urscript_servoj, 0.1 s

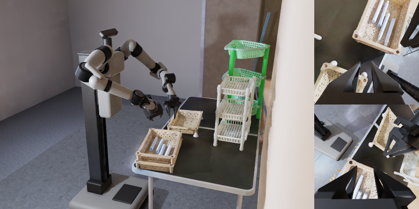R joints -46 76 -63 -114 -1 -23 -46, 361 -139 171, 1 61 -79, 80 48 38, 42. L joints -37 33 -50 -114 45 62 -9, 425 -41 147, 19 -54 -82, -88 -46 10, 29. Camera 918 -1653 842, -32 88 -34, 94 34 0
servoj([-0.8104, 1.3199, -1.0929, -1.9878, -0.0095, -0.4018, -0.8079]) # right
rq_move(136) # right
servoj([-0.6372, 0.5677, -0.8745, -1.9930, 0.7812, 1.0739, -0.1620]) # left
rq_move(174) # left

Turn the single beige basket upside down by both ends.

servoj([-0.8101, 1.1714, -1.0449, -1.9168, -0.1276, -0.4260, -0.8642]) # right
servoj([-0.6136, 0.6665, -0.8320, -2.0209, 0.8211, 1.0682, -0.1682]) # left
rq_move(160) # left
